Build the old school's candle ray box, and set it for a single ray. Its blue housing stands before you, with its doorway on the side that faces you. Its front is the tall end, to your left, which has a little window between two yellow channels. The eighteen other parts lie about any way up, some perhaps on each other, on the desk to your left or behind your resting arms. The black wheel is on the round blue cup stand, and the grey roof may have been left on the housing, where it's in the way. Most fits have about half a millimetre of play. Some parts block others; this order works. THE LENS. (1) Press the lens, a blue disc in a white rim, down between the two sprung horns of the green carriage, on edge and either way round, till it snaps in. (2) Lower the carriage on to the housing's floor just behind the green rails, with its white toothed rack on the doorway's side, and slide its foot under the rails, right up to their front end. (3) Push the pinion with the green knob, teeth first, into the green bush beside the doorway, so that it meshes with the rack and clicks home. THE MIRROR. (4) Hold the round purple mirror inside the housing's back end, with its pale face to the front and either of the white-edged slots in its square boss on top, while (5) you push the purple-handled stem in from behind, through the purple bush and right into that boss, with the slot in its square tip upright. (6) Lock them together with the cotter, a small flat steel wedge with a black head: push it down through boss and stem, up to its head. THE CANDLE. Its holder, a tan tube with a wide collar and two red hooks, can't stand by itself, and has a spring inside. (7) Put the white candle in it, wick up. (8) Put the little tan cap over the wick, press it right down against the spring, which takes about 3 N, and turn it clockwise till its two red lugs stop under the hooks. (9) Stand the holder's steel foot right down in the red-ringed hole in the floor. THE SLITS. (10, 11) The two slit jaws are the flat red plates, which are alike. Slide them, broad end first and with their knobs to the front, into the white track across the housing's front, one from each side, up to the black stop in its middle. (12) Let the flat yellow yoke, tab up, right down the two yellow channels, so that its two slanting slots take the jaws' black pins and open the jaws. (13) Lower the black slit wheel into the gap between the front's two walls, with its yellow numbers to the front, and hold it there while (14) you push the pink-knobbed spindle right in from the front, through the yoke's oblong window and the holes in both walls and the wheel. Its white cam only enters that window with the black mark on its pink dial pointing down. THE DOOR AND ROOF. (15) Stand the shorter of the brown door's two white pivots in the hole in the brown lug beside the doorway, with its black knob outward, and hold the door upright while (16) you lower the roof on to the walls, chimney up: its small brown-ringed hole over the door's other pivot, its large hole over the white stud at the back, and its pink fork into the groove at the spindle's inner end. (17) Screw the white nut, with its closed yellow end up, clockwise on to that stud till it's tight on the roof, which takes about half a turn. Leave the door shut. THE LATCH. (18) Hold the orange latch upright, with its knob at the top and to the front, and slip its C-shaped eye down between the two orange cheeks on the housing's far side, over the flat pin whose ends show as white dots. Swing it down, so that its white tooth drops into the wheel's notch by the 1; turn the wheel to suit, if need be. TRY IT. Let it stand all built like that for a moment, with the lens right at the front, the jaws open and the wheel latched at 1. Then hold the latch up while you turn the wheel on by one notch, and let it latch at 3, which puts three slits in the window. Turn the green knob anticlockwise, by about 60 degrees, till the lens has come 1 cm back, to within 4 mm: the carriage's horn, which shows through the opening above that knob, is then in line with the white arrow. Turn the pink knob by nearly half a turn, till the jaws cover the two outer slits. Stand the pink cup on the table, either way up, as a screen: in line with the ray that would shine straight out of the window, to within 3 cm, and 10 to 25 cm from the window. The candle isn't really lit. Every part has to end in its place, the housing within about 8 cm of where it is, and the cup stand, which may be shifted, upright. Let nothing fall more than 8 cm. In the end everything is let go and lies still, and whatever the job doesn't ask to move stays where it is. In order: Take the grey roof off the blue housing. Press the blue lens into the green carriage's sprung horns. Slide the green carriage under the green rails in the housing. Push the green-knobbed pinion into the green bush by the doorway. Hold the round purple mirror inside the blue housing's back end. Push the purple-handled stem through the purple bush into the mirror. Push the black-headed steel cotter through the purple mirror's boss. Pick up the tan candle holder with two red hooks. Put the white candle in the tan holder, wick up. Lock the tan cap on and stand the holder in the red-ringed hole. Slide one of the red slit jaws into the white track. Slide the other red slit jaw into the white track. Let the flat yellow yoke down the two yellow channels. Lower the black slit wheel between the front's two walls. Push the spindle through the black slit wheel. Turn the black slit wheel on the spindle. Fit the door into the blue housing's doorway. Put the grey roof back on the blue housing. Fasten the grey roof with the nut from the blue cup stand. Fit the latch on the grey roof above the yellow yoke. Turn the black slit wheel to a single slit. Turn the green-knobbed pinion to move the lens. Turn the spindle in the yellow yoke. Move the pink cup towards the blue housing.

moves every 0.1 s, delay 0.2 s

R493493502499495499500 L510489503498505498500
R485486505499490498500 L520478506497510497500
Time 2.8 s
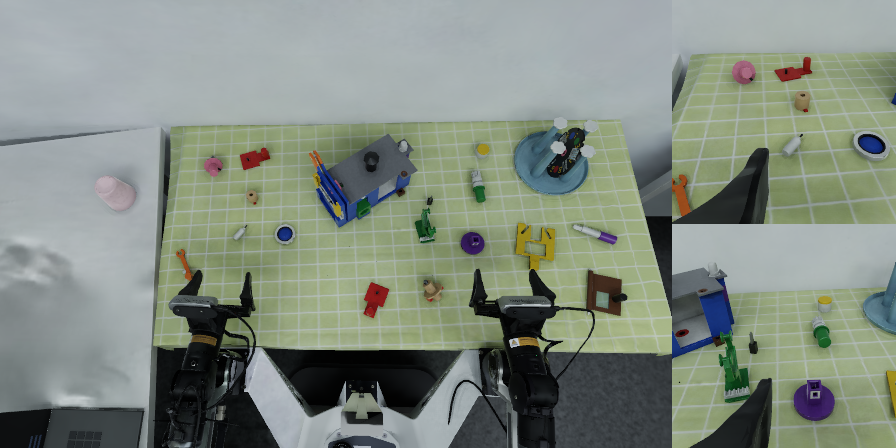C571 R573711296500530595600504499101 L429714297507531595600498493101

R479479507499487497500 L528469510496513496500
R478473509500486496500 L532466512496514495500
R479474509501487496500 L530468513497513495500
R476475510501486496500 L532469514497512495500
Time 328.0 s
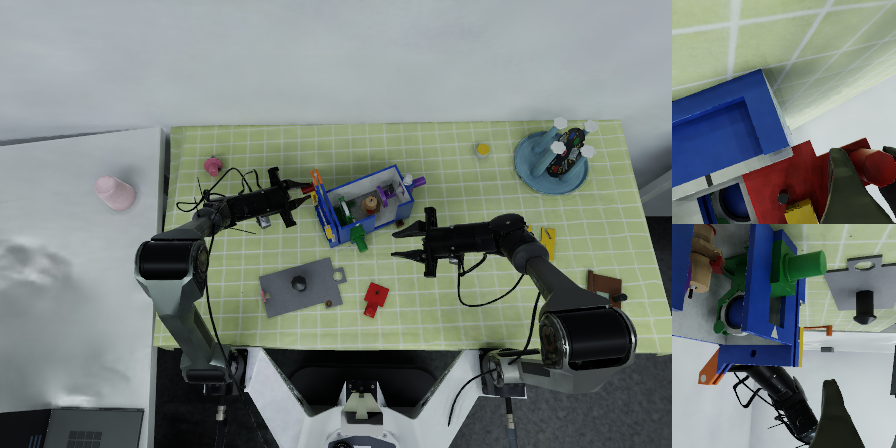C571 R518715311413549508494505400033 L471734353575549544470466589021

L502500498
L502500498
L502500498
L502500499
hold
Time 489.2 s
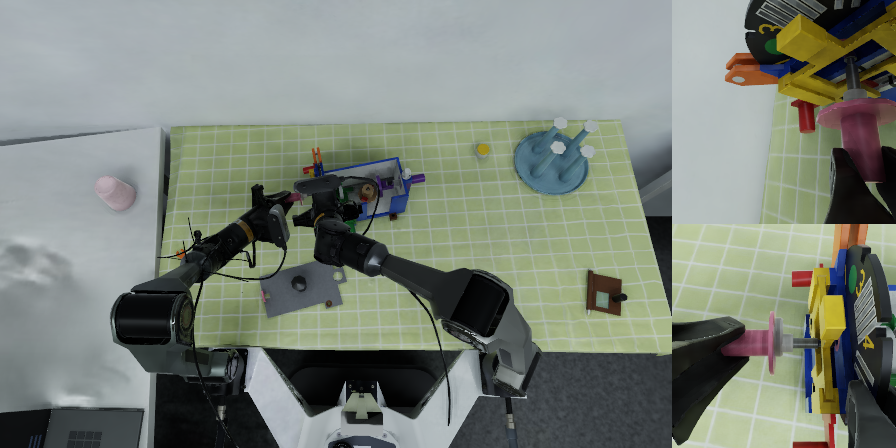C571 R482715337488577563598500519005 L460724344556546569510579440019

hold
hold
hold
hold
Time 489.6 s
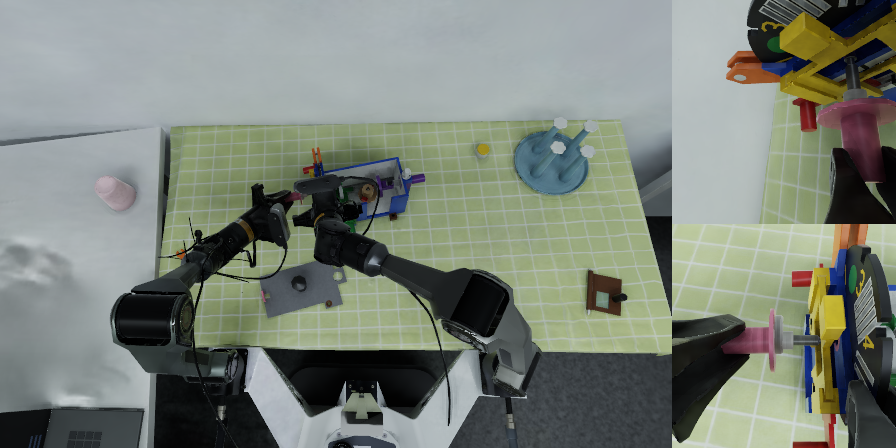C571 R482715337488577563598500519005 L460723345555546570511579440019

L500501501
L500502502499500501490
L502501501
L503501501500501500490
L504501499
L506500499
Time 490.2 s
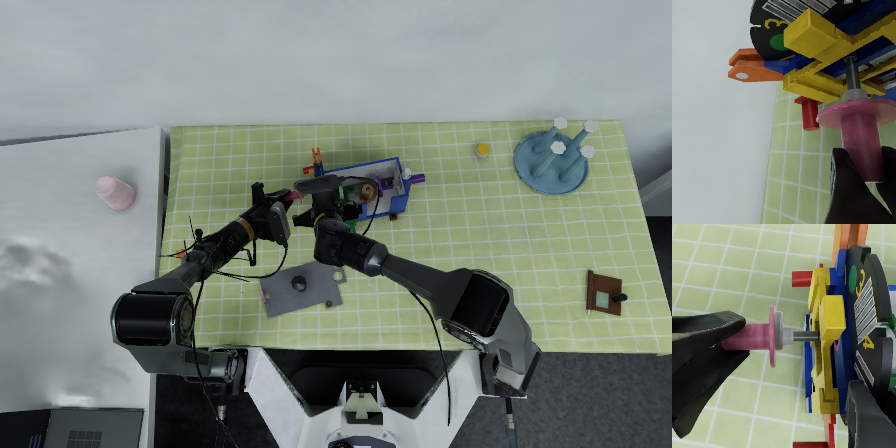C571 R482715337488577563598500519005 L460723345554547570510579439019

L507500500
L509501500
L511500500
L511500500501503500490
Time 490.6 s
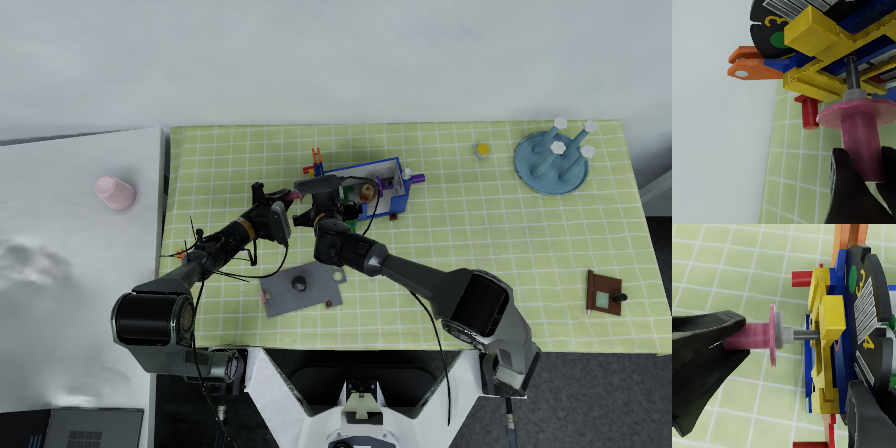C571 R482715337488577563598500519005 L460723345553547570511579439019

L511499499501504500490
L511499499501504500490
L511499498501504500490
L511499498501504500490
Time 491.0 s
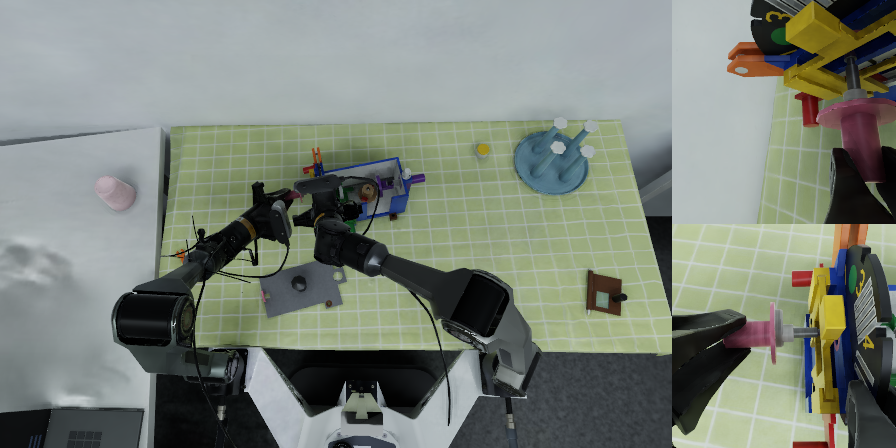C571 R482715337488577563598500519005 L460724346552547571512578439019

L511499498501504500490
L511499498501505500490
L511499498501505500490
L511499498501504499490
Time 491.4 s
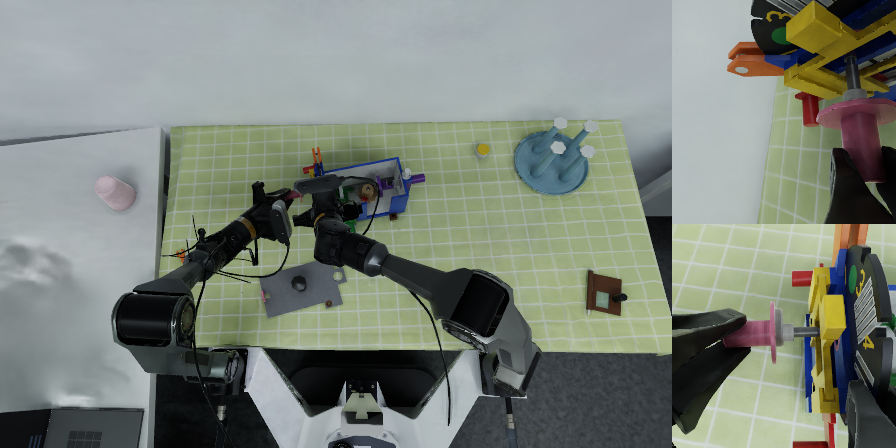C571 R482715337488577563598500519005 L460724346552548571512578439019

L510499498501504499490
L510500497501504499490
L509499498501504499490
L510499498501504499490
L509499496501504499490
L509497495501505498490
L509497493501505498490
L509496492501506498490
